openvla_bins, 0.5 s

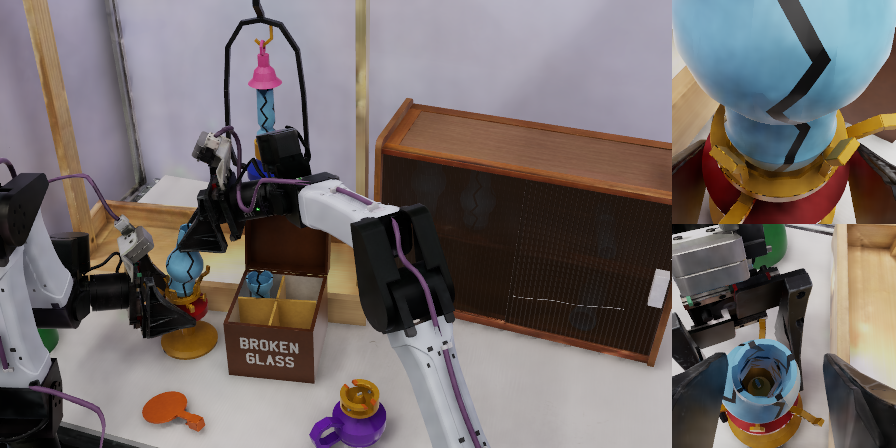R -227 11 1196, -97 16 20, 8 -56 83, 56. L -247 130 1257, 94 -5 35, 33 47 -82, 74. Camera 884, 0 -83 -55

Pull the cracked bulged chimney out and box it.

127 130 124 127 128 127 45 128 129 128 127 128 128 134
